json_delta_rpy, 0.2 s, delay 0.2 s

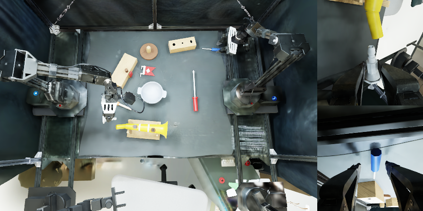R 296 -367 23, 5 42 -90, -99 11 0, 38. L -131 216 151, -61 10 -79, -79 -15 59, 16. Camera -266 -8 1058, 21 -1 -98, -1 -100 1

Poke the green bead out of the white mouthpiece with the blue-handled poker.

{"left": {"position": {"x": 15.0, "y": -19.6, "z": -4.8}, "rotation": {"roll": -5.9, "pitch": -0.2, "yaw": -0.7}, "grip": 0.00}}
